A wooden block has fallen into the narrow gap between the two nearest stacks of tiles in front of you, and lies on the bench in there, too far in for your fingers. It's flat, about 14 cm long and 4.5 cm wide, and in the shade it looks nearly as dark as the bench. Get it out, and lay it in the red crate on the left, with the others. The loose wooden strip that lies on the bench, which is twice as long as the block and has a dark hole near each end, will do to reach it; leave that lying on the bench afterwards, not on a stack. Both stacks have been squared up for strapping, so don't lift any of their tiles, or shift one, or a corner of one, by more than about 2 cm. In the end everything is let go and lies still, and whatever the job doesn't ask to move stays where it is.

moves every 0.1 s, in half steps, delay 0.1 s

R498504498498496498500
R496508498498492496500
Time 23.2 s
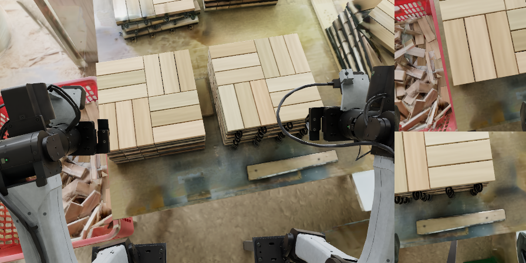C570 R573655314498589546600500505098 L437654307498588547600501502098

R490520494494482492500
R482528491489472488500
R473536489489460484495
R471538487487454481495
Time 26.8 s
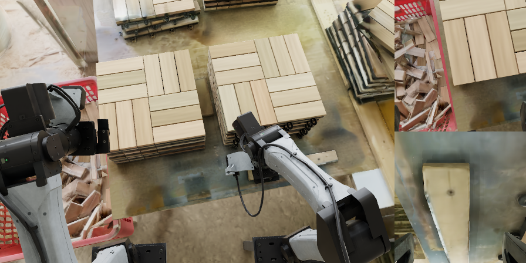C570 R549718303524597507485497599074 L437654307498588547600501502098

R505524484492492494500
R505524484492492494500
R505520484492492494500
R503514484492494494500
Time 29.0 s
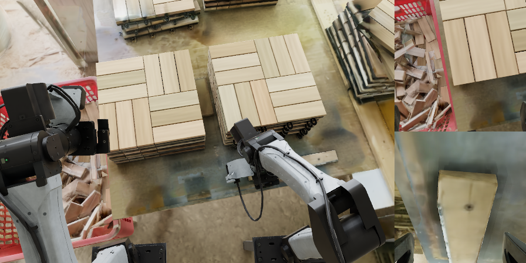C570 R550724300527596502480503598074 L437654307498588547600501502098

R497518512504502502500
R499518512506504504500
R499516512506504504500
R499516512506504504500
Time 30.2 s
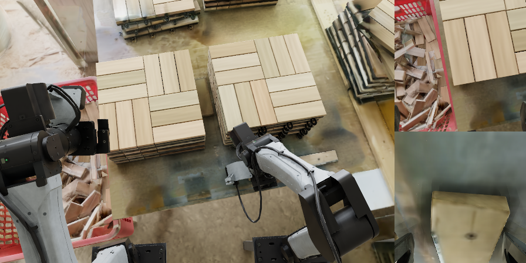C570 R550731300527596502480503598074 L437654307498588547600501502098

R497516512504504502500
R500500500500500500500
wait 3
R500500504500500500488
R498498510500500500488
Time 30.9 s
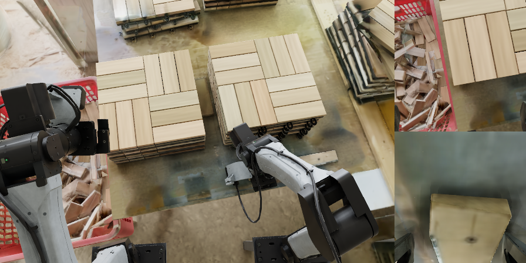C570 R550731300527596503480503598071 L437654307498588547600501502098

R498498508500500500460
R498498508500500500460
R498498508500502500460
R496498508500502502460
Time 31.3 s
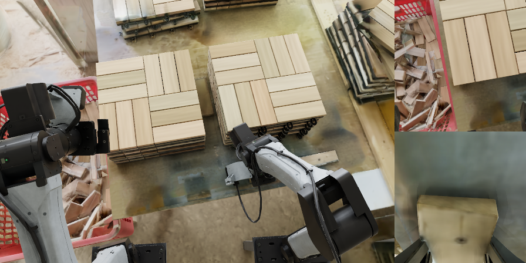C570 R550731300528596503479503598045 L437654307498588547600501502098

R496498508500502502460
R496498508500502502460
R496486508
R498476508
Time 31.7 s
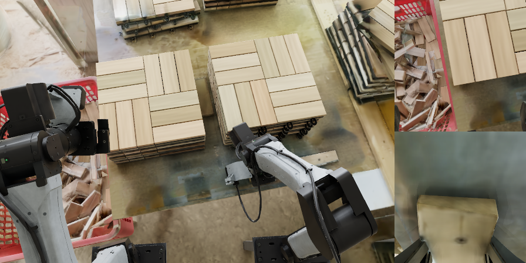C570 R550731300528596502479504598045 L437654307498588547600501502098

R494446504502500506490
R492420500503500512490
R484388497505498524490
R478370493506498536490
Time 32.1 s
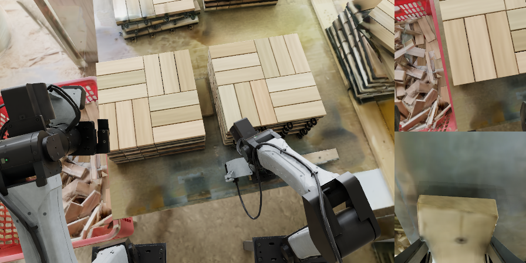C570 R549725301524597502480503598045 L437654307498588547600501502098

R471370483502498544490
R465376474498496550490
R461386470496494554490
R455390468497492556490
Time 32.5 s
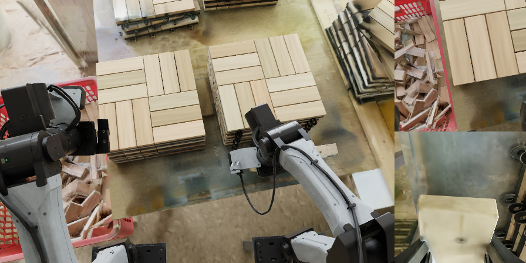C570 R545705302504600506481495598045 L437654307498588547600501502098

R453392472499492558490
R449392472501492560490
R447394474503492562490
R445394474505492564490
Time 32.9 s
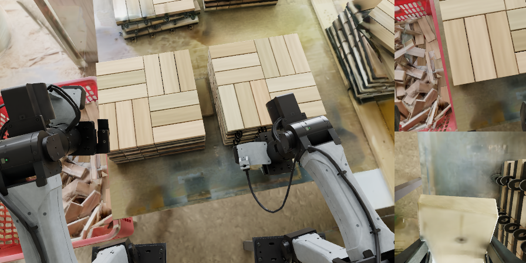C570 R541690299478597505482491598045 L437654307498588547600501502098

R443398473507492566490
R443400473507494566490
R443404471509494568490
R443404471509492568490
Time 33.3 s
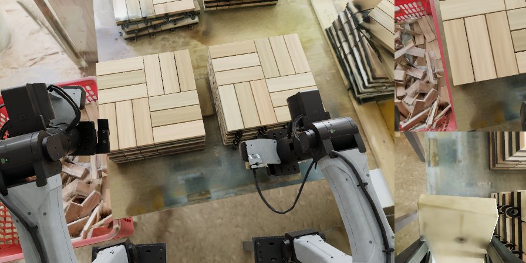C570 R535678296453588505485487598045 L437654307498588547600501502098

R443410471511492570490
R443414469511492570490
R442420467513494571490
R444430466511494572490
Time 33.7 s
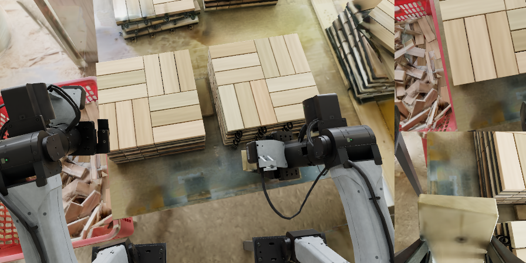C570 R529668293430572506489482598045 L437654307498588547600501502098

R447438478511494572490
R450442494513496567490
R458450502513496555490
R464452510514496547490
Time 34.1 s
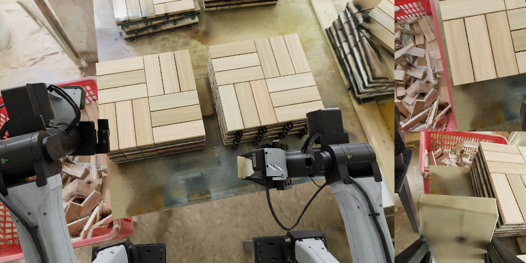C570 R523664288414551506494480598045 L437654307498588547600501502098

R468454511514496543490
R470458511514496541490
R472460509512496540490
R472458507514494535490
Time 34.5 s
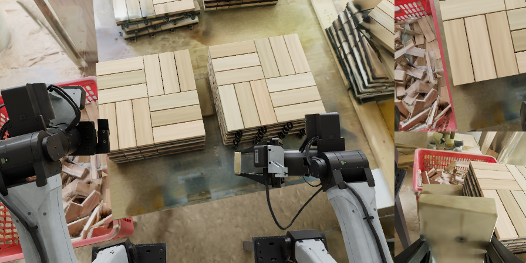C570 R520663291408537508500478598045 L437654307498588547600501502098

R472456505514492533490
R478458501515492527490
R484460497513492521490
R488462493515492517490
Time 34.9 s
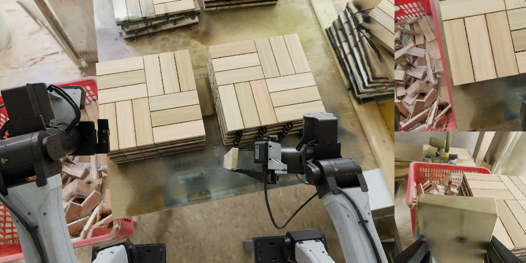C570 R518662293405529510504478598045 L437654307498588547600501502098

R489466488513490515490
R489470486513490513490
R489472484513490511490
R491476488510492510490
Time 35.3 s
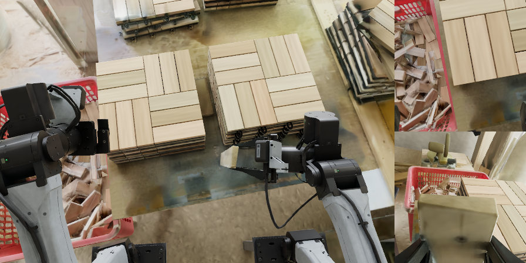C570 R518661293404525510504477597045 L437654307498588547600501502098

R496482492508494508490
R498492498504498504490
hold
hold
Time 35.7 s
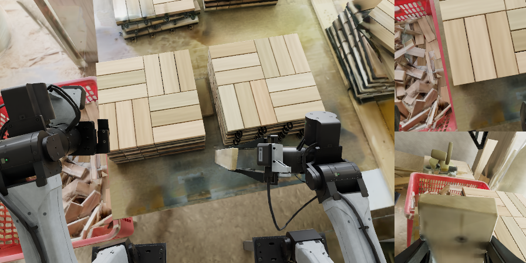C570 R517658292402521508502473596045 L437654307498588547600501502098

hold
hold
hold
R499504514502500500490
R495504528504500500490
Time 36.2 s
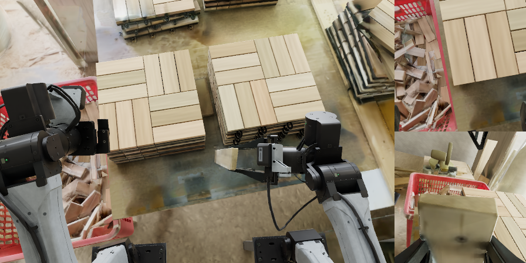C570 R517658292402521508502472596045 L437654307498588547600501502098

R491508556508500500490
R488510581512500501490
R488506583516500501490
R488496589520502501490
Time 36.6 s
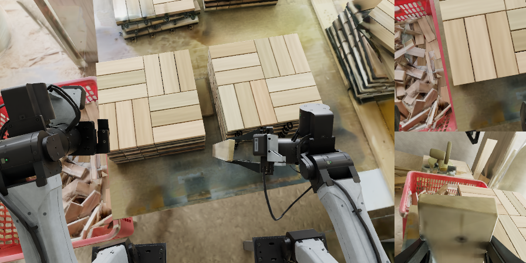C570 R515661299402520507501473596045 L437654307498588547600501502098

R486486593522502501490
R485486601522502501490
R490490581518502501490
R490492581514502499490
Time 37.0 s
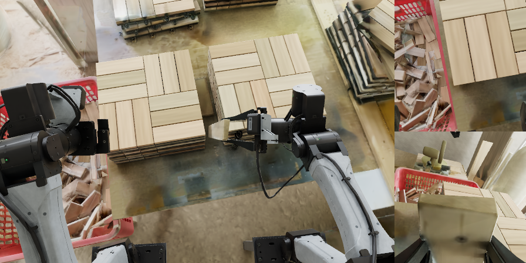C570 R513662312402519508501467594045 L437654307498588547600501502098

R488490585512502499490
R485490601510502500490
R490496581508502500490
R490498579506504498490
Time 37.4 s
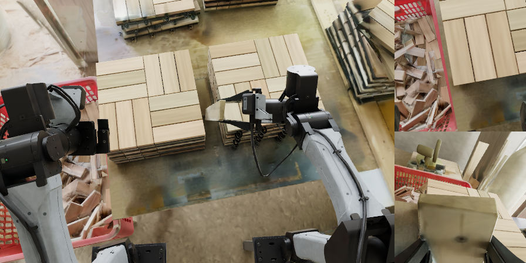C570 R511662324402518508501464593045 L437654307498588547600501502098

R488496583506504498490
R484494599506504498490
R490500581504504498490
R490504581
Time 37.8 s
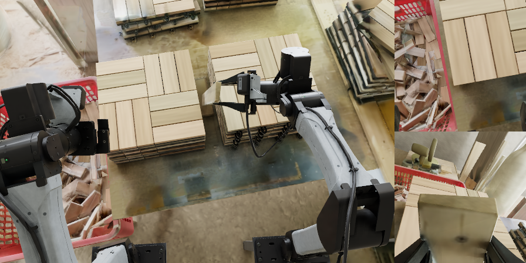C570 R509661335402517508501462593045 L437654307498588547600501502098

R490504585
R487504601
R490510579
R489516575498504496490
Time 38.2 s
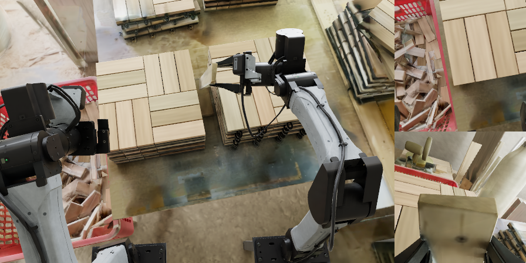C570 R507661348402517508501460592045 L437654307498588547600501502098

R490516579496504496490
R486514597498504496490
R491520572496504496490
R493532566494506496490
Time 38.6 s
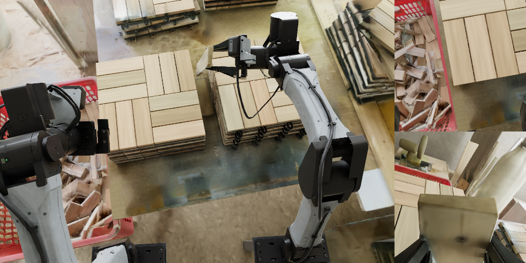C570 R505661360402516508501458591045 L437654307498588547600501502098

R493538562492506496490
R491536568494504496490
R493546558494504496490
R496550540494504494490
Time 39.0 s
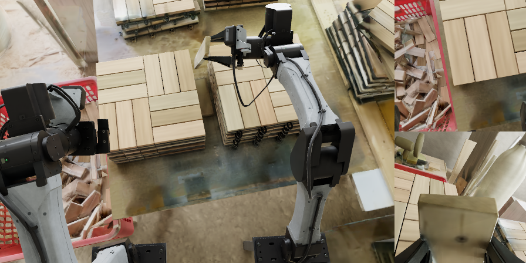C570 R504664368402516508501459591045 L437654307498588547600501502098

R497548528494504494490
R499538524498504496490
R499534522500504496490
R501534518502506496490
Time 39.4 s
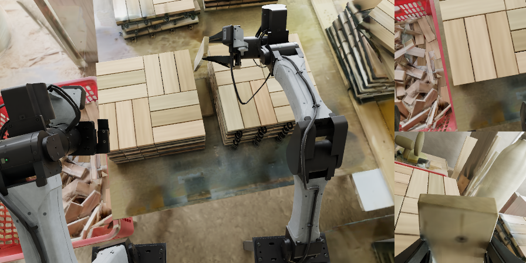C570 R503669371402517507501463593045 L437654307498588547600501502098

R501538518502506496490
R501544518502504496490
R501536518502504496490
R501536518502504496490
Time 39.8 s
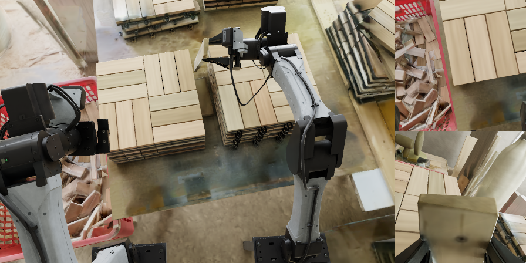C570 R503670371402517508501462593045 L437654307498588547600501502098

R501540518500506496490
R501538516500506496490
R501536516500504496490
R501528516500504496490
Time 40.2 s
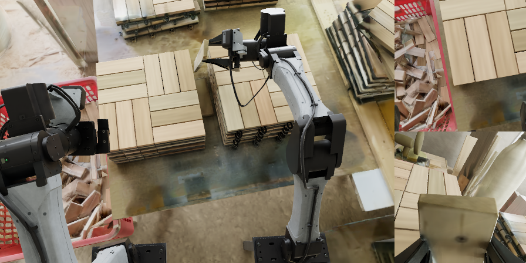C570 R503672371402517508501462592045 L437654307498588547600501502098

R501526516500504496490
R501526516500506496490
R501526516500504496490
R501522516
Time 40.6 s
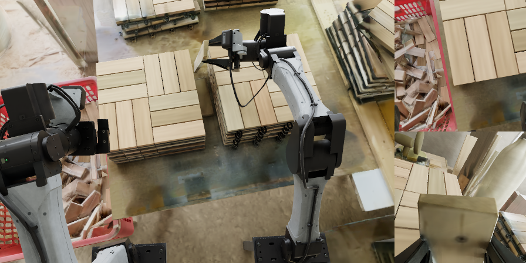C570 R503673371402517508501462592045 L437654307498588547600501502098

R501518512
R502516508
R502516506
R502516506
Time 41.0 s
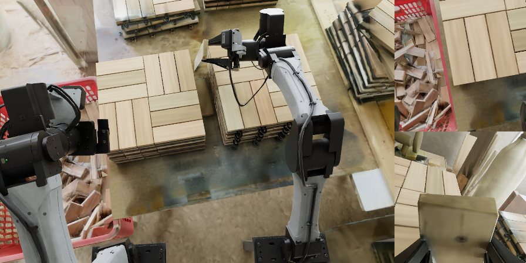C570 R503673372402517508501461592045 L437654307498588547600501502098

R502514504
R502514504
R502512502
R502512502
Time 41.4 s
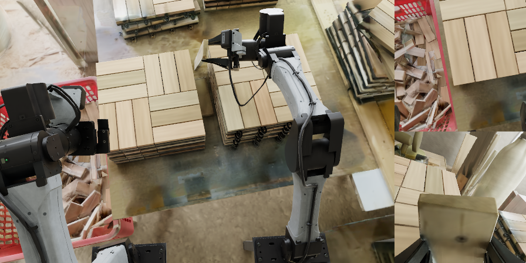C570 R503673373402517508501460592045 L437654307498588547600501502098

R502512496
R504512490496504498490
R507514476494504498490
R510514459492504496490
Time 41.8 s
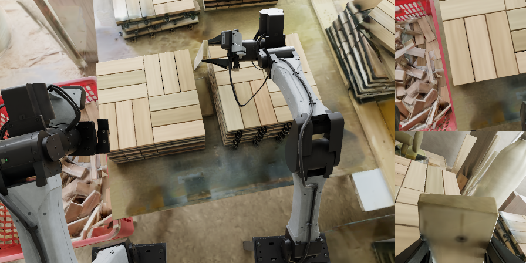C570 R503674372402517508501459591045 L437654307498588547600501502098

R513512443490506496490
R517510429484506497490
R520504413478508497490
R522498403474506497490
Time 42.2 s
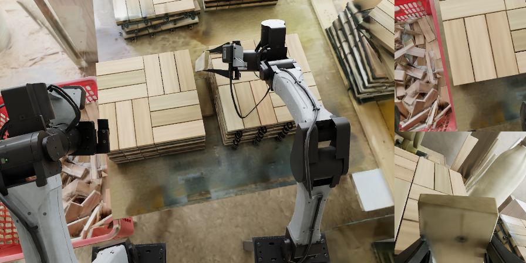C570 R504676365402517510500451587045 L437654307498588547600501502098

R517496423470506499490
R516494421470504501490
R516494411470502503490
R514494419470502503490
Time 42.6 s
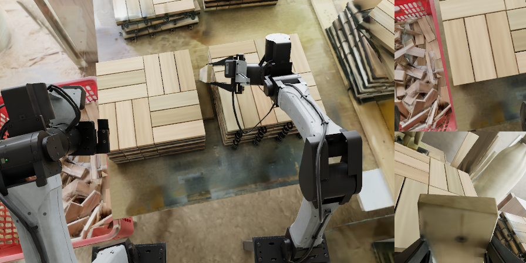C570 R506676355403519513502450586045 L437654307498588547600501502098

R516492411468500503490
R518492405468500503490
R514492415468500503490
R514490407468498505490
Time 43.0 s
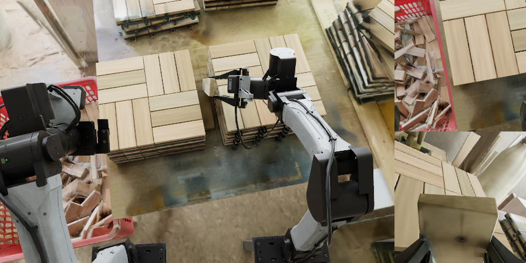C570 R508676345403519514502450586045 L437654307498588547600501502098

R516490401470498505490
R514492411470498505490
R514490405468498505490
R514490401470498505490
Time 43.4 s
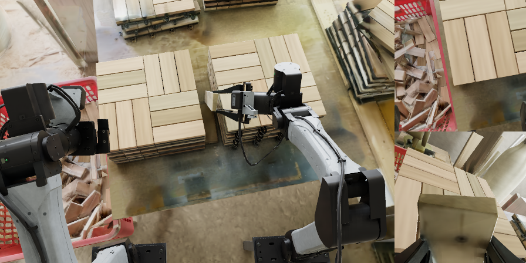C570 R509676335403520514502451587045 L437654307498588547600501502098

R512492411472498505490
R514490405472496505490
R516492401474496505490
R514494411474496505490
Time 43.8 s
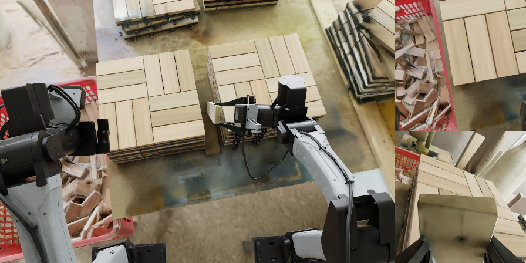C570 R511675325403520514502452588045 L437654307498588547600501502098

R514492403474496507490
R515492399474498507490
R514492413476498507490
R514490411474498507490
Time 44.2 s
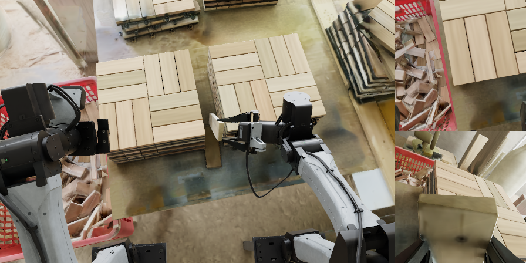C570 R512675314403521513502452588045 L437654307498588547600501502098

R514492415476496507490
R514488417478496507490
R511484425478496507490
R506468452480496507490
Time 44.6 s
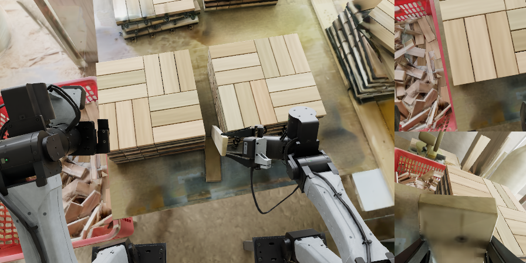C570 R514675305403521513503455589045 L437654307498588547600501502098

R503454472482496507490
R501432484484496507490
R499414488488496509490
R500414490496496508490
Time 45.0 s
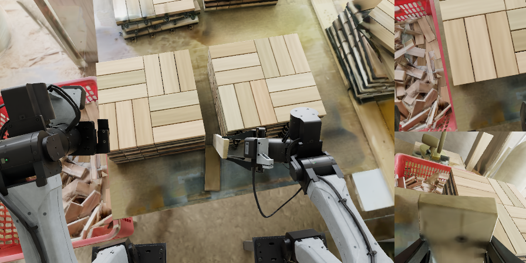C570 R514671303403523512503462593045 L437654307498588547600501502098

R499422486502496508490
R499442484502494508490
R501454482504494508490
R501460482506494510490
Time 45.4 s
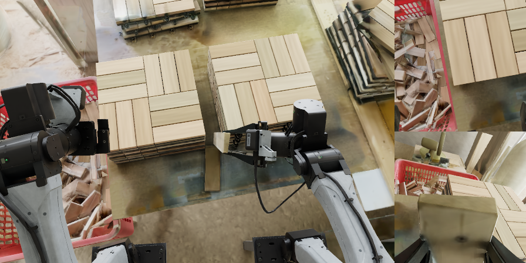C570 R514665304403523512503466594045 L437654307498588547600501502098

R499458482508494510490
R499456484512494509490
R499456484512494509490
R499458484512494509490
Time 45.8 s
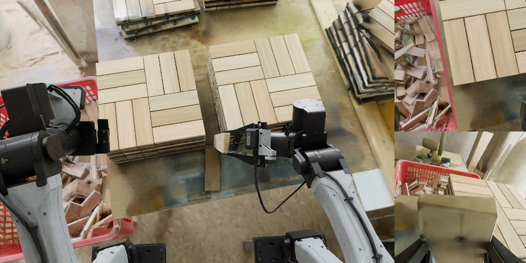C570 R514666304404524511503468595045 L437654307498588547600501502098

R499462486510494510490
R500472490508496508490
R500486498504498504490
R500496502
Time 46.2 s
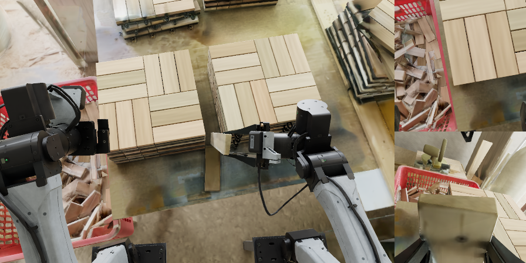C570 R514661302402520510502464593045 L437654307498588547600501502098

hold
hold
hold
hold
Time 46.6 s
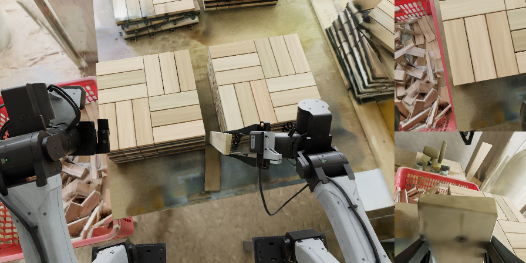C570 R514660302402519510502463593045 L437654307498588547600501502098

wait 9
R503498488496500498490
R507492476494500498490
R516486455488500493490
R523478437483500487490
R531486439485500475490
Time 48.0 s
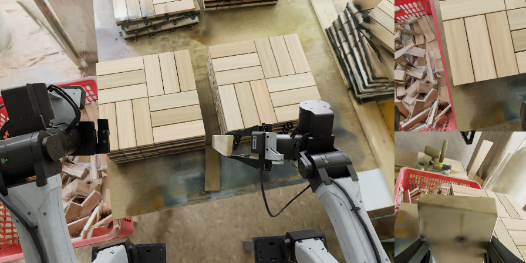C570 R515659299403521510502466594045 L437654307498588547600501502098

R538504444482500463490
R544532462482500453490
R547554476479500445490
R549568484479500441490
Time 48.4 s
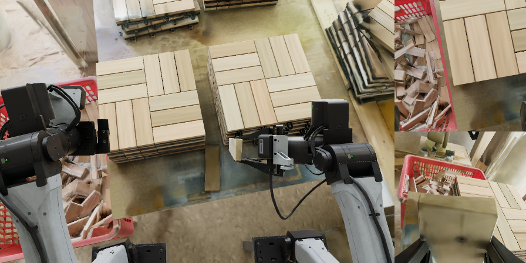C570 R521654296407536512499467594045 L437654307498588547600501502098

R549570484483500439490
R551572486485500439490
R554574490487500439490
R554580492485500439490
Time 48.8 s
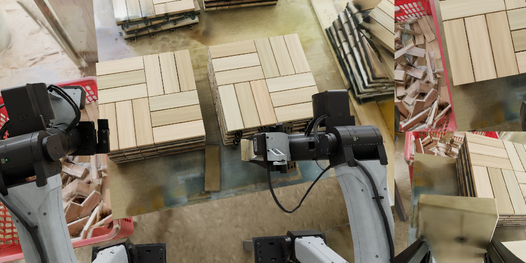C570 R528662298421561512492472596045 L437654307498588547600501502098

R554586492487502439490
R554592492487500439490
R554596492489500438490
R542580488488500455490
